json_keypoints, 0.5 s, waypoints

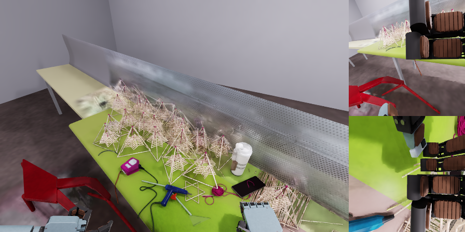R 395 -313 31, 3 -7 -100, -90 44 -6, 10, tips -69 -81 100, -70 -102 106, -46 -107 101, -14 -82 62, 5 -92 53. L 362 359 75, 82 32 -47, 32 -94 -7, 147, tips -81 47 121, -118 210 87, -92 222 82, -12 82 61, 8 92 53. Base. Camera 53 -2 788, 83 0 -55, 1 -100 1
{"right": {"points": [391.5, -304.3, 150.8, 408.4, -319.2, 32.0, 381.9, -306.2, 30.3], "thumb": [-69.2, -80.6, 99.7], "index": [-70.3, -102.3, 106.1], "middle": [-45.7, -107.0, 100.7], "ring": [-14.0, -81.6, 62.1], "little": [5.4, -91.8, 52.8]}, "left": {"points": [263.6, 321.0, 131.5, 389.2, 280.7, 68.7, 335.4, 437.9, 81.2], "thumb": [-80.9, 47.1, 120.7], "index": [-118.0, 210.4, 86.7], "middle": [-92.3, 222.3, 82.2], "ring": [-12.1, 82.3, 60.7], "little": [8.3, 91.6, 52.5]}, "base": [0.0, 0.0, 0.000]}

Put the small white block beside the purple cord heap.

{"right": {"points": [451.1, -252.3, 131.9, 469.2, -264.5, 13.0, 442.0, -255.4, 11.4], "thumb": [-68.9, -80.4, 99.8], "index": [-70.4, -102.5, 106.1], "middle": [-45.7, -106.8, 100.5], "ring": [-14.0, -81.4, 61.7]}, "left": {"points": [263.7, 320.9, 131.2, 389.3, 280.6, 68.4, 335.4, 437.9, 80.9], "thumb": [-80.8, 47.0, 120.7], "middle": [-92.4, 222.4, 82.1], "ring": [-12.1, 82.4, 61.0], "little": [8.3, 91.7, 52.7]}, "base": [0.0, 0.0, 0.003]}
